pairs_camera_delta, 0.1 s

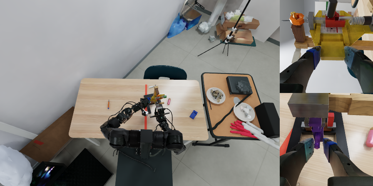R 151 130 1335, -18 -64 75, 98 -20 7, 13. L 81 54 1213, 85 -47 24, 2 48 88, 34. Camera 1328, 0 -46 -89

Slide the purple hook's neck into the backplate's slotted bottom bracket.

R: position x=-2 y=-8 z=+3 rotation rx=+0.2 ry=+0.2 rz=+0.0 grip=-13 | L: position x=+0 y=+1 z=+1 rotation rx=-0.4 ry=-0.5 rz=-0.1 grip=-34
